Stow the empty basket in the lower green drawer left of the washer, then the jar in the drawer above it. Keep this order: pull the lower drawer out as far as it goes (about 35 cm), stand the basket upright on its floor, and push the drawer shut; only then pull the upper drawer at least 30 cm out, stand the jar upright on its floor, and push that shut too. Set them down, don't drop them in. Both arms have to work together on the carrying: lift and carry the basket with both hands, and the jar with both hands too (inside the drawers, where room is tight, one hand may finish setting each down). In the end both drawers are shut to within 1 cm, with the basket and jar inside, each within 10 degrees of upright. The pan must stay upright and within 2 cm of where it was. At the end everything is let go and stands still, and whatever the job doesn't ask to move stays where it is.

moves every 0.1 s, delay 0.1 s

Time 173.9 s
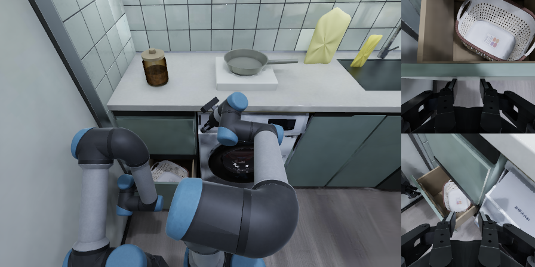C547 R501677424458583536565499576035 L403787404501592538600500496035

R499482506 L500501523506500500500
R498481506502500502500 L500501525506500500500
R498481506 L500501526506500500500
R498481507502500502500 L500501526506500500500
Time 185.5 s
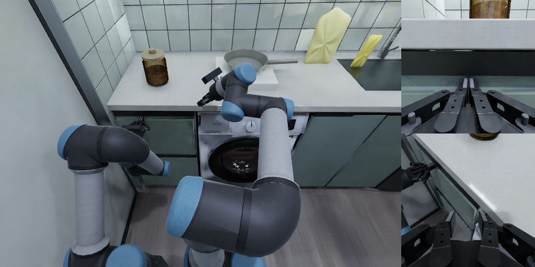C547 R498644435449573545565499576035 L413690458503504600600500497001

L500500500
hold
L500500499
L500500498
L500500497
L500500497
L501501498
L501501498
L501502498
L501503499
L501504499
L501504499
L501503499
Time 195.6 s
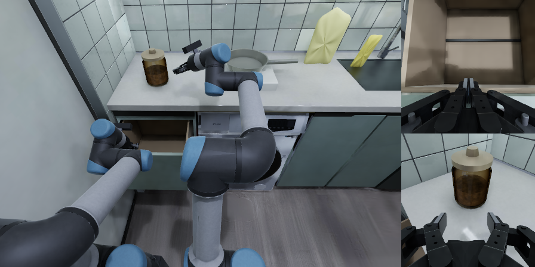C547 R469625478435551556565500576060 L409695405502592538600500496001

R486493519502499503500 L497503473494500500499
R485492519502499503500 L497503472494500500499
R485492519502500503500 L497503472494499500499
R485492519502500503500 L497503471493499501499
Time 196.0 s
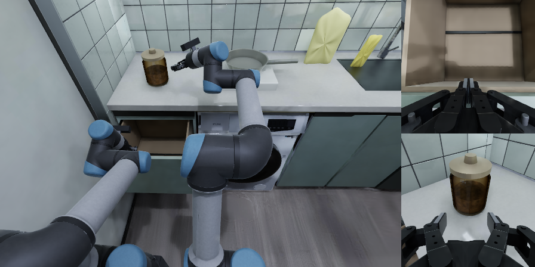C547 R467623483433548557565500576060 L409696399502594534600500496001

R485492519502500503500 L497502472493499501499
R486493518502500503500 L497502473494500501499
R487494517502500503500 L498502475494500500499
R488494516502500502500 L498502477495500500499
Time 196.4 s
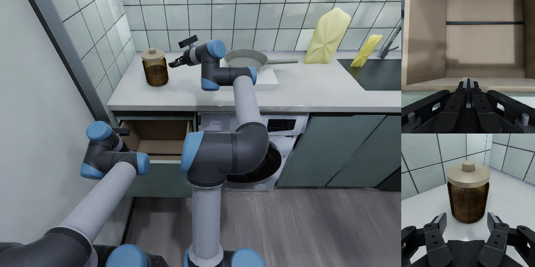C547 R464621487433546558565500576060 L408696393501596529600500497001

R489495515502500502500 L498502479495500500499
R490495514 L498502480496500500499
R491496512502500502500 L498502482496500500499
R492497511 L498502483496500500499
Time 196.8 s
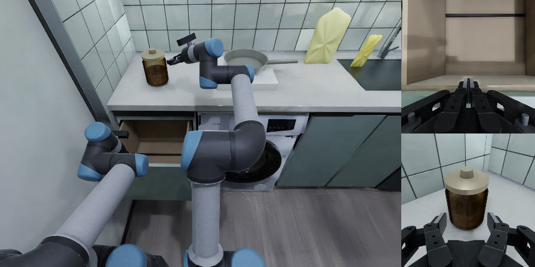C547 R461619491432544559565500576060 L407696389501597525600500496001

R492497510 L498502484497500500499
R493498509501499502500 L498502486497500500499
R493498509 L498502487
R494498508 L499502488497499500499
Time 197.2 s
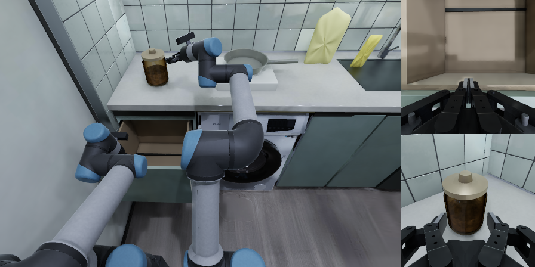C547 R460618493431542559565500576060 L407696385501597523600500496001

R494498507 L499502489
R495499506501500501500 L499502489
R495499506 L499502490
R496500505 L499502491498500500499
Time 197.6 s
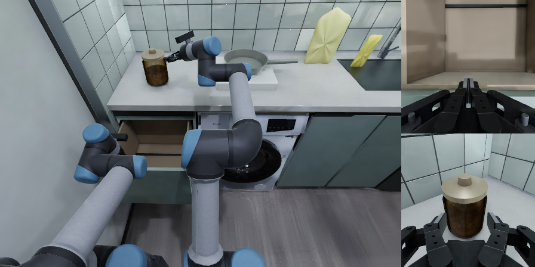C547 R459617495431541559565500576060 L407696383501598521600500497001

R496500505 L499502492
R496500505 L499502492
R496500505 L499502492
R497500504 L499502493
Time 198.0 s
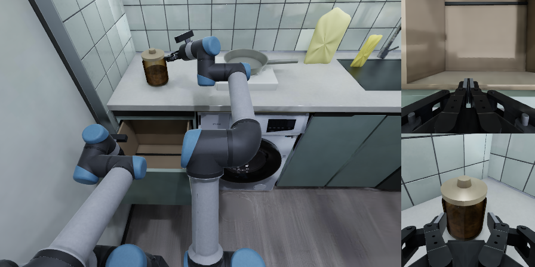C547 R458617496431541559565500576060 L407696382501598520600500496001

R497500504500500501500 L499502493498500500499
R497500504 L498502493
R497500504 L498502493
R497500504 L498501493
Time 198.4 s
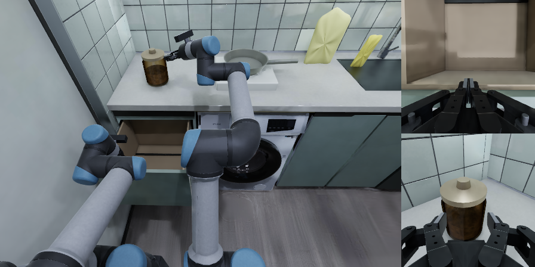C547 R457617497431541559565500576060 L407696381501598519600500496001

R496500504 L499501493
R496500504501500501500 L499501493499499500499
R497501503 L499501494
R497501503 L499501495
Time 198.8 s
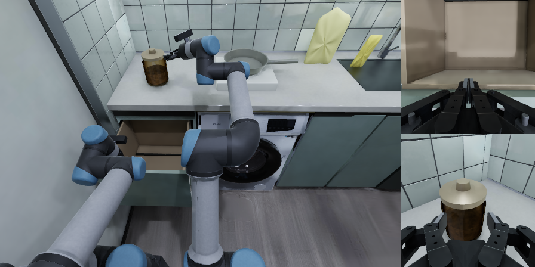C547 R457616497430540560565500576060 L407696380501598518600500496001

R498501502 L499501496
R498501502 L499501497
R499501501 L499501497
L499501498
